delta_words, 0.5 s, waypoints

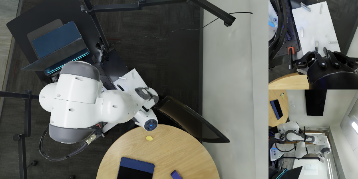R 43 1011 18, -11 94 33, 95 -1 32, 33. Camera 1067, -1 99 12, 100 1 0

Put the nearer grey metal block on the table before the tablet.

R left 10 up 1 near 1 tipnear 1 close 1
